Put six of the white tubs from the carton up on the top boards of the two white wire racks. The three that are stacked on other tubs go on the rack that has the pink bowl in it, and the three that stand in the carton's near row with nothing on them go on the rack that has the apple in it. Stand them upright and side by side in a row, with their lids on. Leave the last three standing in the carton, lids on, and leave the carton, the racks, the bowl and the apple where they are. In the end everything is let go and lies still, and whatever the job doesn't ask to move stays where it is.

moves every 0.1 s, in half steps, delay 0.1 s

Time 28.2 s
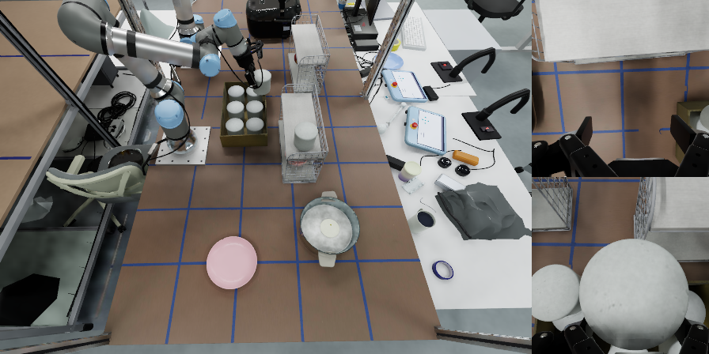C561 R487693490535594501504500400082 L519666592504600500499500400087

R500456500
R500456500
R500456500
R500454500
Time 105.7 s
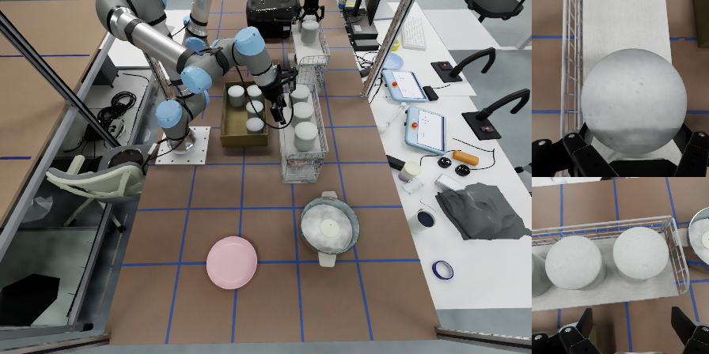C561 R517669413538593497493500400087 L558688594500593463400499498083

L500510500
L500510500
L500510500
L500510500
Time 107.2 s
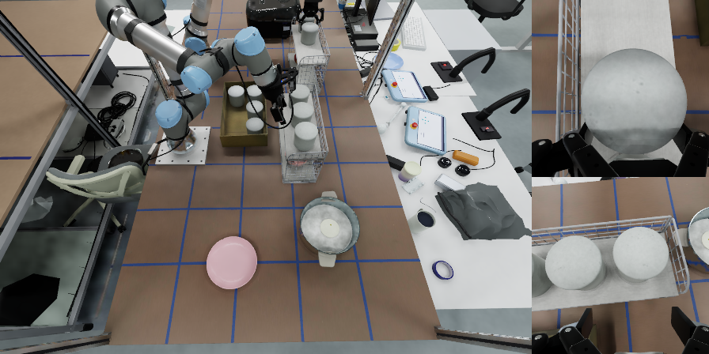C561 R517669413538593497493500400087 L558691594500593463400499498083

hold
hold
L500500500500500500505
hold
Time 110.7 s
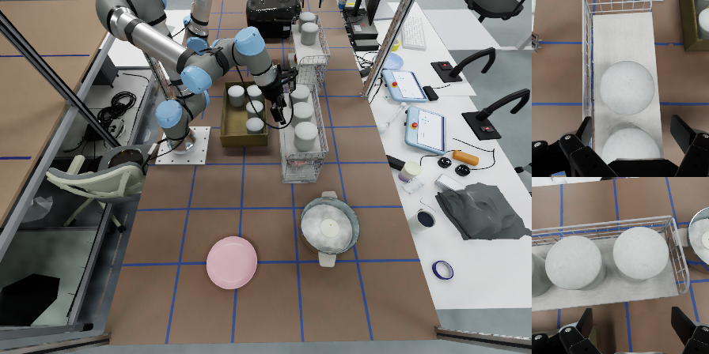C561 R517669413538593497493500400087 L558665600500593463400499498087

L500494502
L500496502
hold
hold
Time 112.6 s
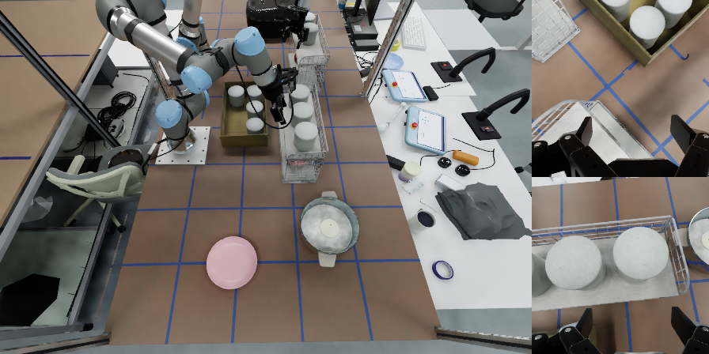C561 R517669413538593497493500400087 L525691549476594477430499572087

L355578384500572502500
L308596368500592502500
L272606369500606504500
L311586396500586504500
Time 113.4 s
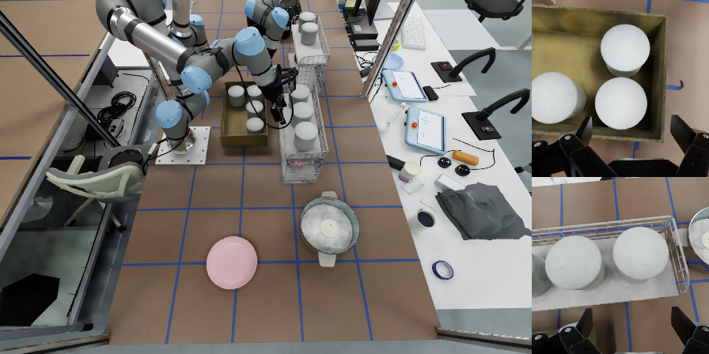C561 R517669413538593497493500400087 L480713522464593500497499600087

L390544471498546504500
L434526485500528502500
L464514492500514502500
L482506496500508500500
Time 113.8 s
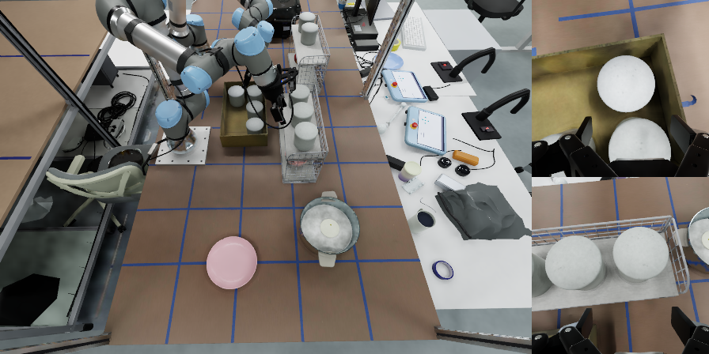C561 R517669413538593497493500400087 L468718518463593506516500599087

L492504498
L496502500
hold
hold
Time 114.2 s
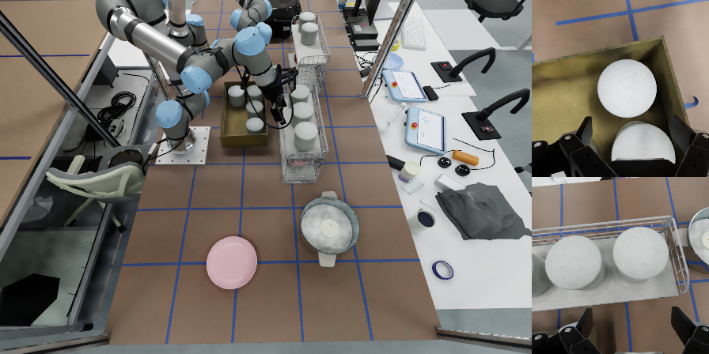C561 R517669413538593497493500400087 L467718518463593507517500598087

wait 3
L500512498
L500524498
L500536498
L498546498
L498546498
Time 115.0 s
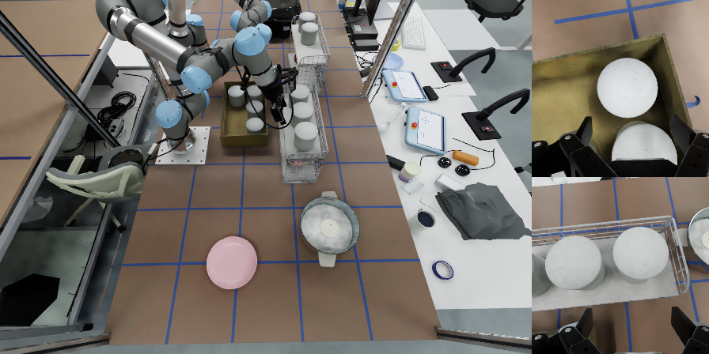C561 R517669413538593497493500400087 L467721518464593507518500598087

L494546498
L490546500
L486546500
L484544502
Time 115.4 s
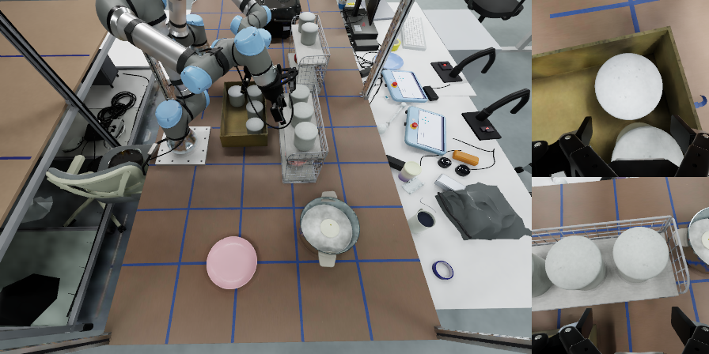C561 R517669413538593497493500400087 L466726518464593507518500598087

L484542502
L484538502
L486534502
L488530502
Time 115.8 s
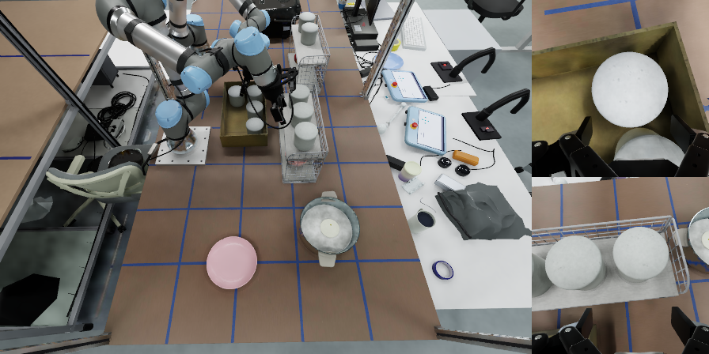C561 R517669413538593497493500400087 L464731518464593507518500598087

L488528500
L490526500
L490524500
L490522500
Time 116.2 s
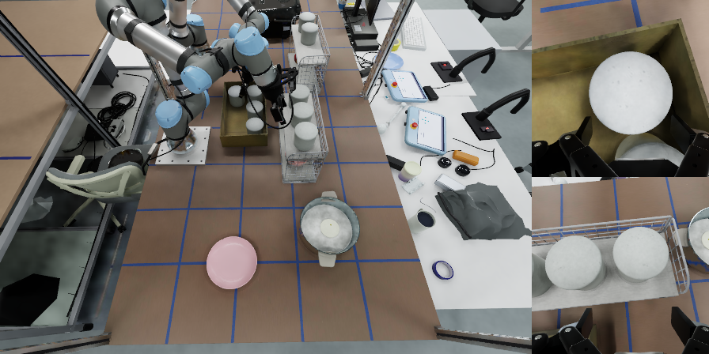C561 R517669413538593497493500400087 L463734519464593507518500598087

L492520500
L492520500
L492518500
L492516500
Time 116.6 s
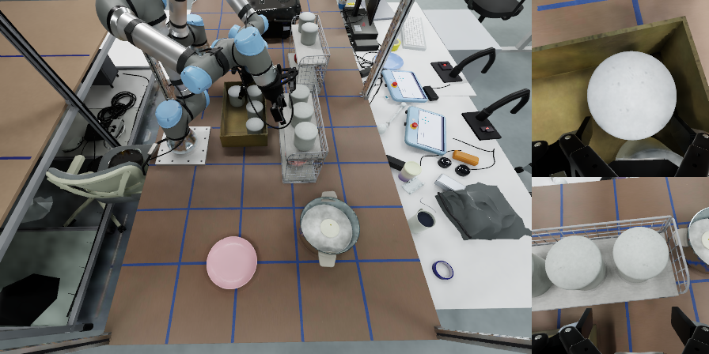C561 R517669413538593497493500400087 L462736519464593507518500598087

L494516500
L494514500
L494512500
L494512500
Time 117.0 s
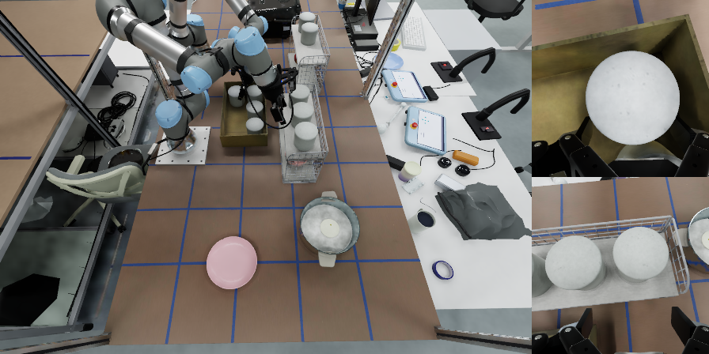C561 R517669413538593497493500400087 L462737519464593507518500598087

L496512500
L496512500
L496512500
L496510500
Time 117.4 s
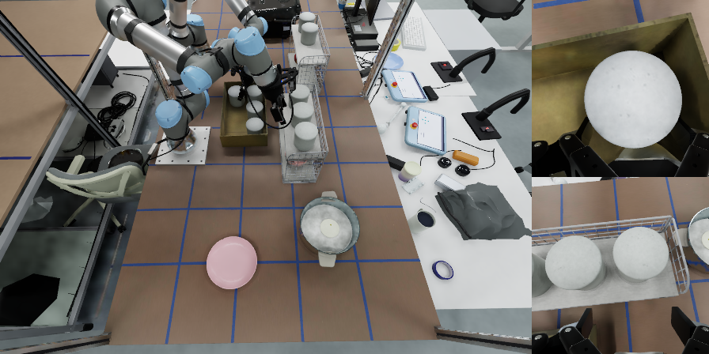C561 R517669413538593497493500400087 L461738519464593507518500598087

L496510500
L494510500
L494510500
L494510500
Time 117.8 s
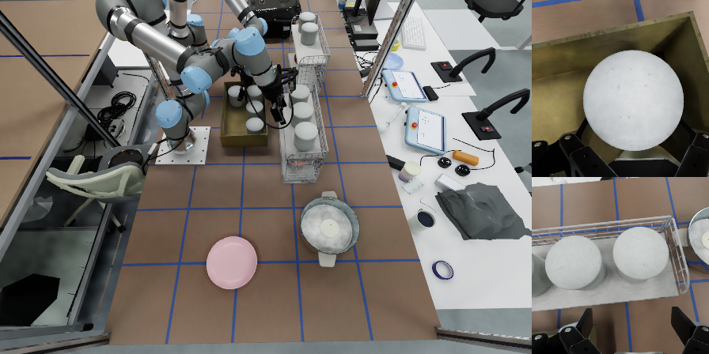C561 R517669413538593497493500400087 L461739519464593507518500598087

L496510500
L496508500
L498506500
L498504500
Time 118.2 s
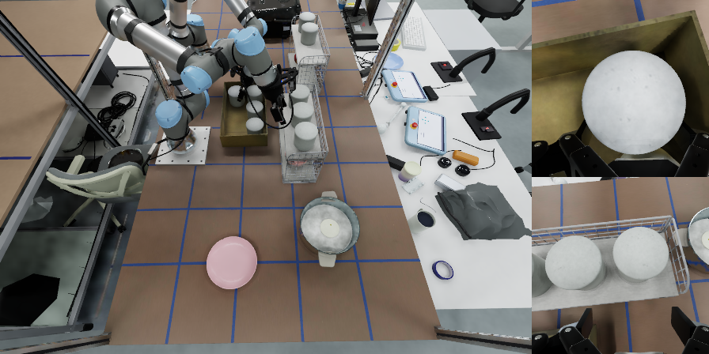C561 R517669413538593497493500400087 L461740519464593507518500598087

hold
hold
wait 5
L500500500500500500460
L500500500500500500460
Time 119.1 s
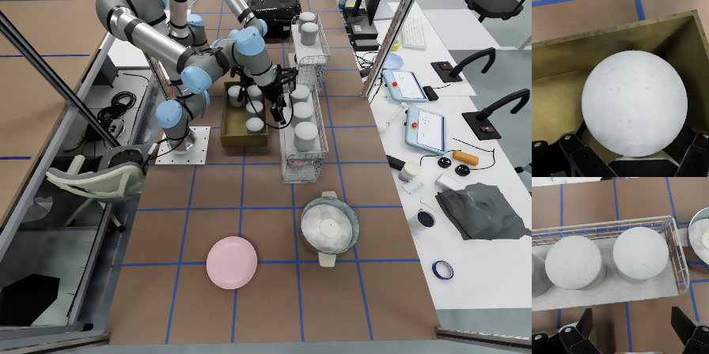C561 R517669413538593497493500400087 L460740519463593507517500598087

L500500500500500500460
hold
L500500500500500500460
L500500500500500500460
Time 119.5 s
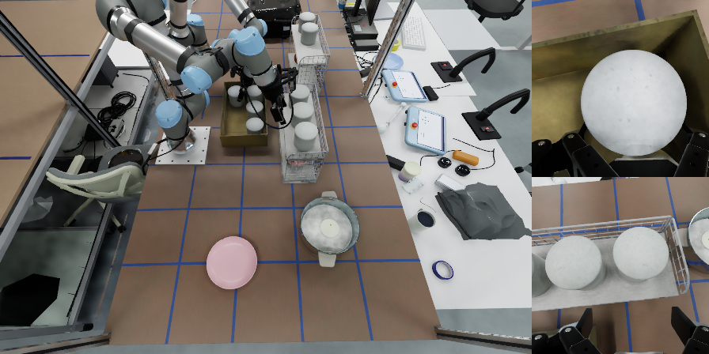C561 R517669413538593497493500400087 L460740519463593507517500598084

L500500500500500500460
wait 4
L500488500
L500476500
L500464500
L502452498
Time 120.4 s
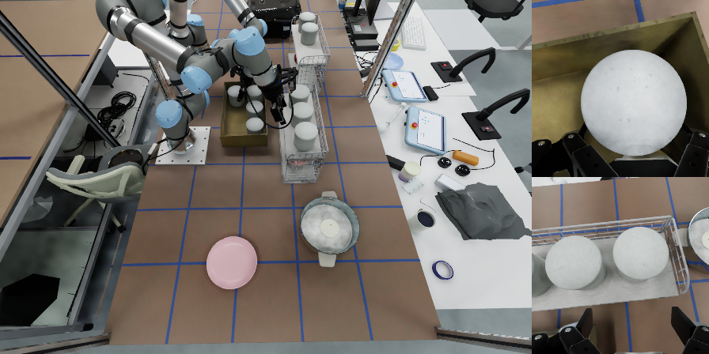C561 R517669413538593497493500400087 L460739519463593507517500598084

L502448498
L502446498
L502448498
L502448500
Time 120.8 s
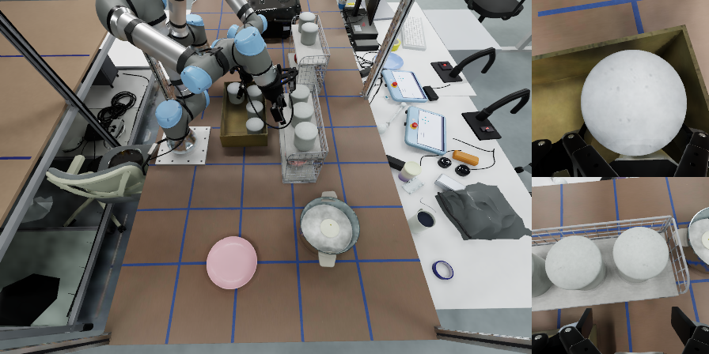C561 R517669413538593497493500400087 L460733519463593507517500598084

L502448500
L502448500
L502446500
L502446498
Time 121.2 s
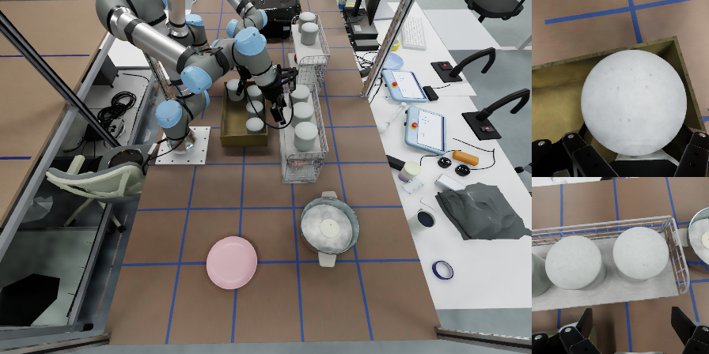C561 R517669413538593497493500400087 L460728519463593507517500598084

L502446498
L502446498
L502446498
L502446500
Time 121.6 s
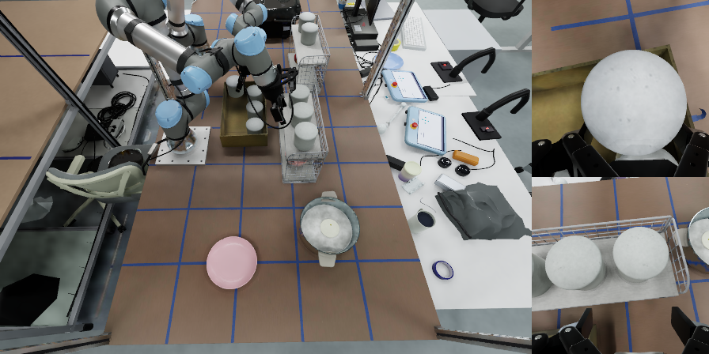C561 R517669413538593497493500400087 L460722519463593507517500598084

L504446500
L504446500
L504446500
L504446500
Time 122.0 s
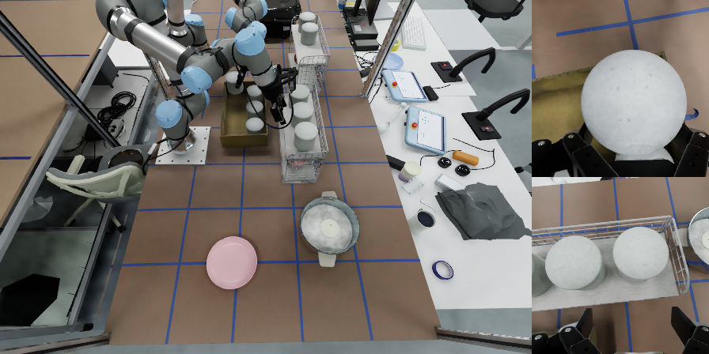C561 R517669413538593497493500400087 L460716519463593507517500598084

L504448500
L512452500500496500490
L520454500500492498490
L528458500500488498490
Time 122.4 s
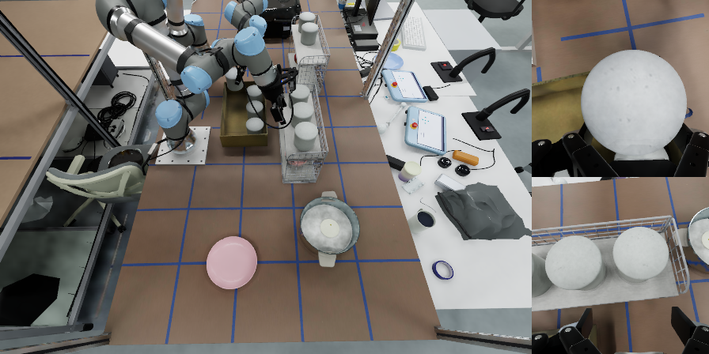C561 R517669413538593497493500400087 L461710519463593507517499599084

L532458498500484498490
L536460498500484498490
L532462498500484498490
L526472500500488498490
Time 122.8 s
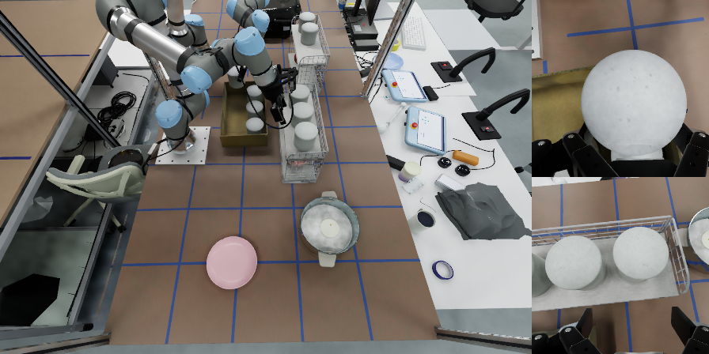C561 R517669413538593497493500400087 L465706519463593505511499599084

L516480500500492498490
L510488500
L506492500
L504494500
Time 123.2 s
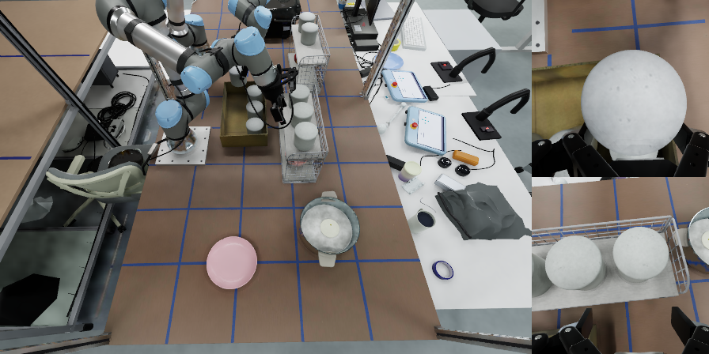C561 R517669413538593497493500400087 L467704519463593504508499600084

L502494500
L502496500
hold
hold
hold
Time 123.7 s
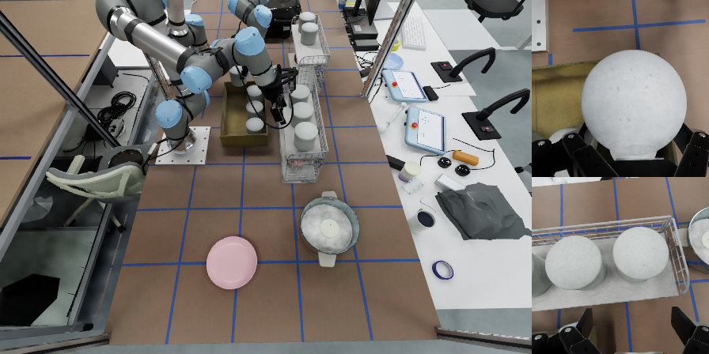C561 R517669413538593497493500400087 L467703519464593503507499600084

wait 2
L510496500500496500490
L536486502500484498490
L578468503500466498490
L628450510500446496490
L676430522502424494490
L720408539502404494490
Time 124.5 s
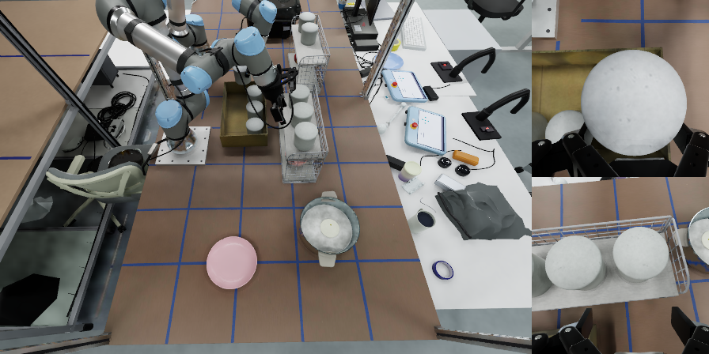C561 R517669413538593497493500400087 L477698519465594498492499600084

L755390561502388494490
L705412556502408496490
L719402577500402498490
L729394601498394500490
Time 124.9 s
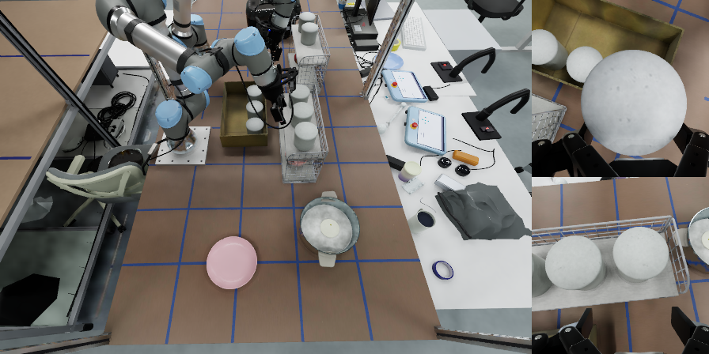C561 R517669413538593497493500400087 L505687525471595485452499588084

L681416586498416500490
L697404610496406502490
L700396630496402502490
L657418608496422502490
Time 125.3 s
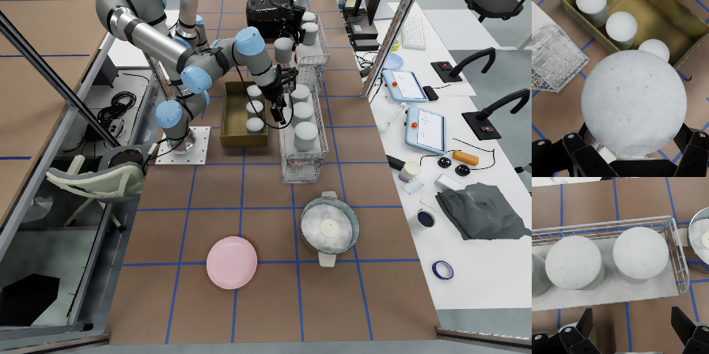C561 R517669413538593497493500400087 L529675537480594474422500562084

L659412626496416502490
L652412634494416504490
L644412640494418504490
L626420633494426504490
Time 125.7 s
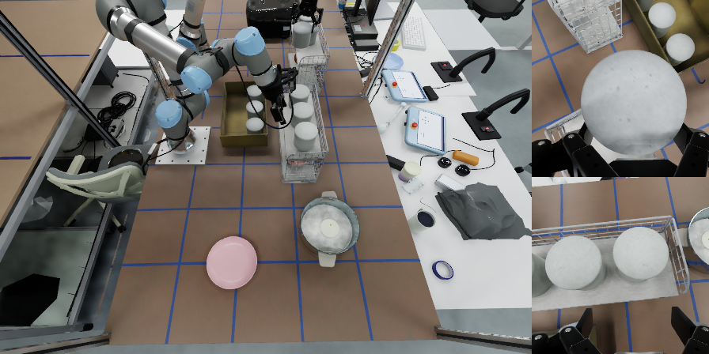C561 R517669413538593497493500400087 L548663552490594467405500531084

L595440605494442504490
L563462571496462502490
L536480542498478502490
L518492522498488500490
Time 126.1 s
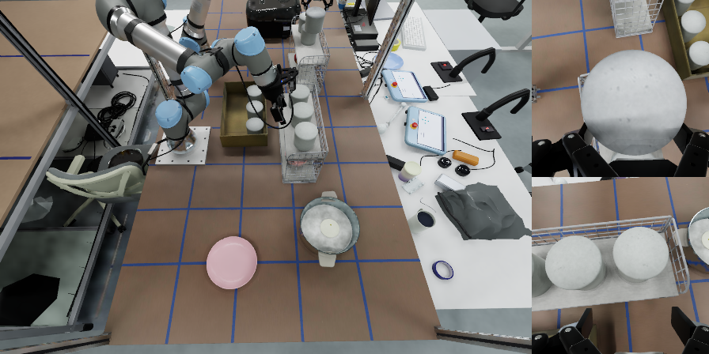C561 R517669413538593497493500400087 L559656564497593463400500509084

L510498510500494500490
L504502504
L504502502
hold
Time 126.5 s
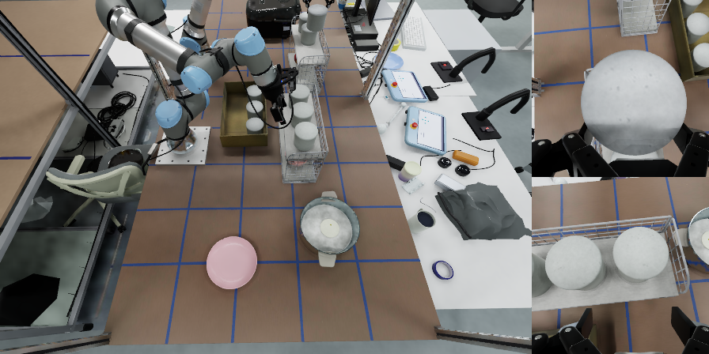C561 R517669413538593497493500400087 L560655565498593463400500507084

hold
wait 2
L498514500
L498526500
L498536500
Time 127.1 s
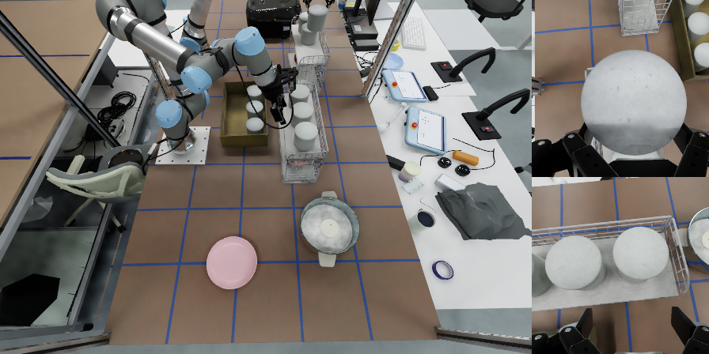C561 R517669413538593497493500400087 L561657565497593463400500506084

L498540500
L498542500
L498542500
L498544500
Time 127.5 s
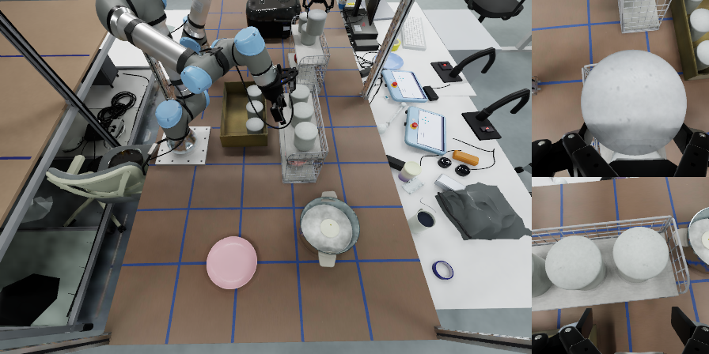C561 R517669413538593497493500400087 L560662565497593463400499506084

L498540500
L498540500
L498540500
L498542500
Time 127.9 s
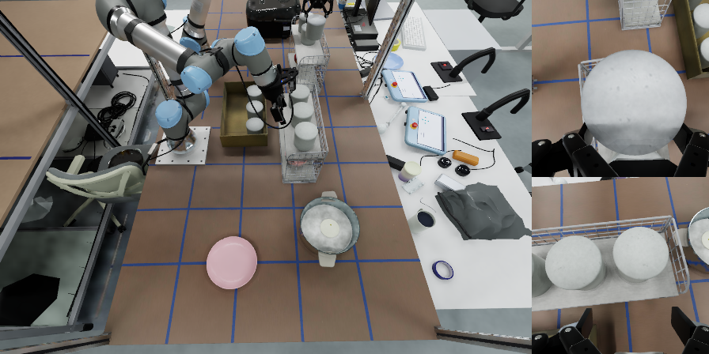C561 R517669413538593497493500400087 L560668565497593463400499506084

L498544500
L500544500
L500544500
L500544500
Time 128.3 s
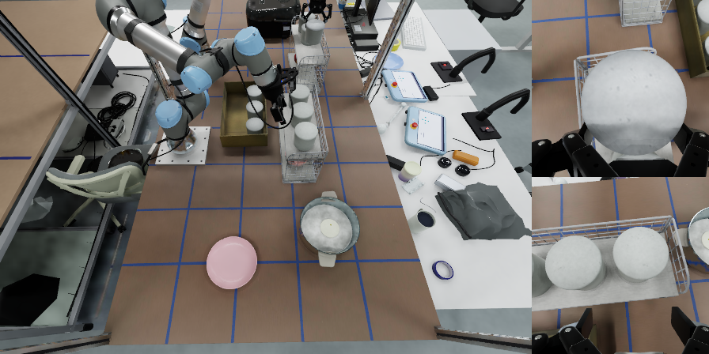C561 R517669413538593497493500400087 L560674565497593463400500506084

L498540500
L498538500
L498536500
L500534500
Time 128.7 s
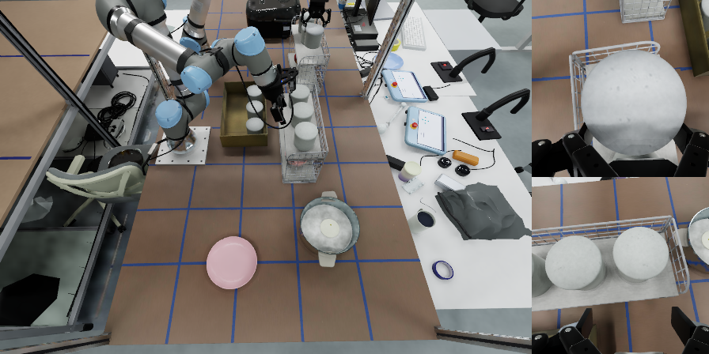C561 R517669413538593497493500400087 L560679565497593463400500506084

L500530500
L500528500
L500526500
L500524500
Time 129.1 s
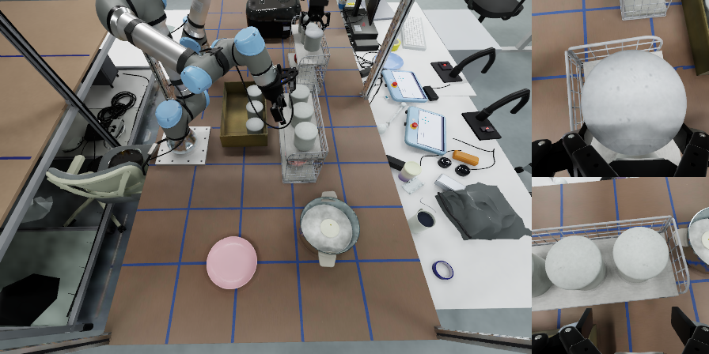C561 R517669413538593497493500400087 L560683565498593463400500506084

L500522500
L500520500
L500518500
L500516500
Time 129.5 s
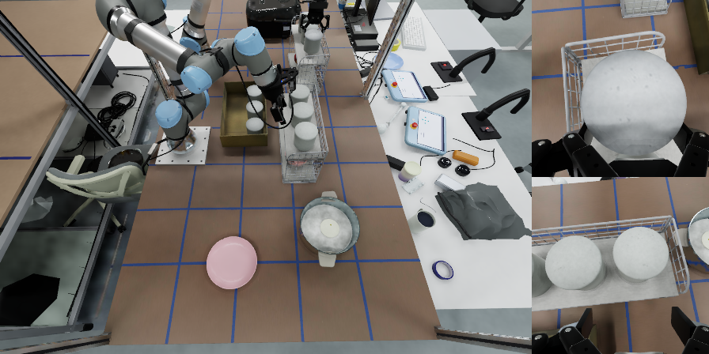C561 R517669413538593497493500400087 L560685565498593463400500506084

L500514500
L500512500
L500512500
L500510500
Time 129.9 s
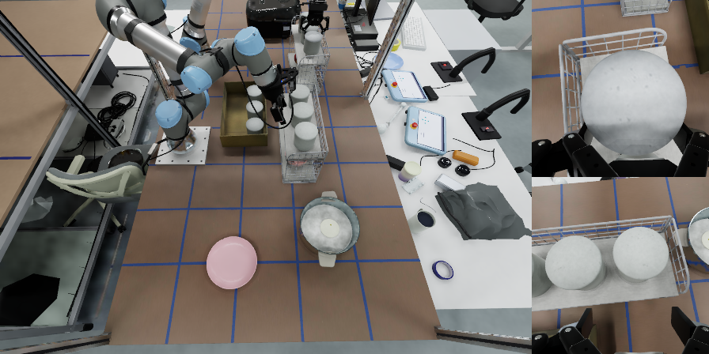C561 R517669413538593497493500400087 L560687565498593463400500506084

L500510500
L498508500
L498508500
L500508500
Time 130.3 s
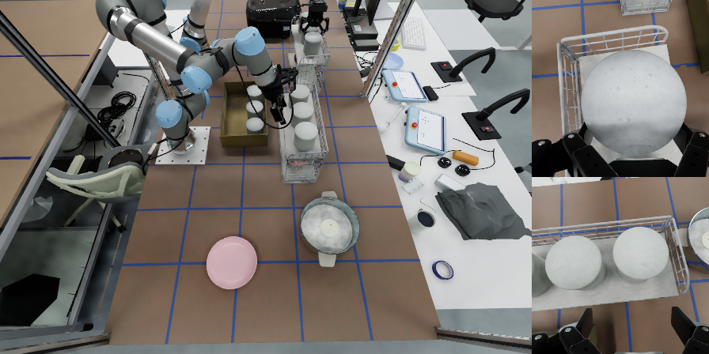C561 R517669413538593497493500400087 L560688565497593463400500506084

L500506500
L500506500
L500508500
L500508500
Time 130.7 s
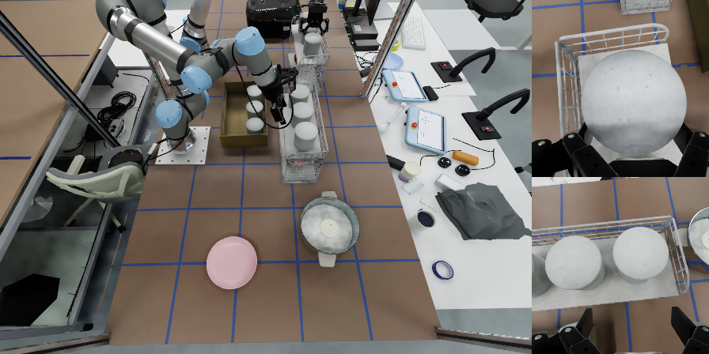C561 R517669413538593497493500400087 L560689565498593463400500506084

L500508500
L500506500
L500504500
hold
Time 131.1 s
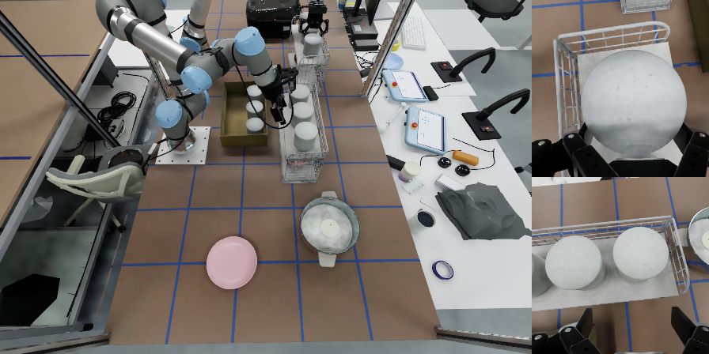C561 R517669413538593497493500400087 L560690565498593463400500506084

hold
hold
hold
L500500498498500500514
hold
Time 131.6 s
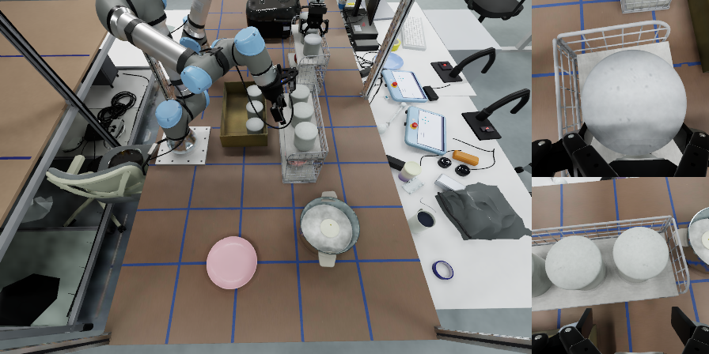C561 R517669413538593497493500400087 L560690565498593463400500507084

hold
hold
hold
hold
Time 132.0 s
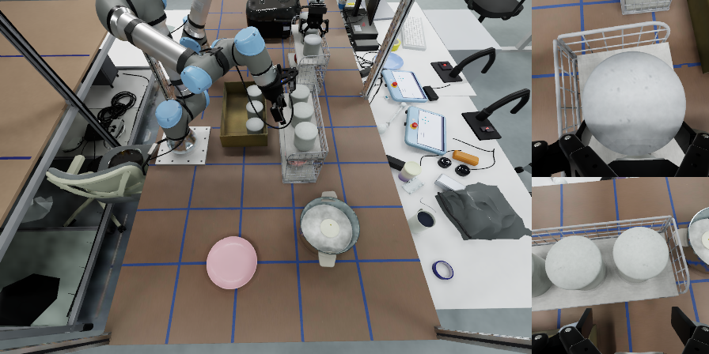C561 R517669413538593497493500400087 L560690565498593462400500507087

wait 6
L500498512
L500496522
L500484524
L500472524
L500460518
